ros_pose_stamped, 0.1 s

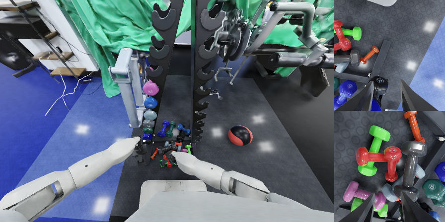R 359 23 228, 19 14 -97, 84 49 24, 38. L 353 253 367, -13 2 -99, -28 96 5, 39. Base. Camera 159 58 1240, 57 -1 -82, 0 -100 0
right_pose: {position: {x: 0.3594, y: 0.0229, z: 0.2278}, orientation: {x: 0.491, y: 0.863, z: 0.109, w: 0.051}}
right_gripper: {position: 0.0379}
left_pose: {position: {x: 0.3527, y: 0.2528, z: 0.3665}, orientation: {x: 0.142, y: -0.988, z: -0.018, w: 0.064}}
left_gripper: {position: 0.0388}
base: {forward: 0.0000, left: 0.0000, turn_left: 0.000}

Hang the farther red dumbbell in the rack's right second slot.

right_pose: {position: {x: 0.3594, y: 0.0229, z: 0.2279}, orientation: {x: 0.491, y: 0.863, z: 0.109, w: 0.050}}
left_pose: {position: {x: 0.3525, y: 0.2526, z: 0.3664}, orientation: {x: 0.142, y: -0.988, z: -0.019, w: 0.063}}
left_gripper: {position: 0.0390}
base: {forward: 0.0101, left: -0.0012, turn_left: -0.001}
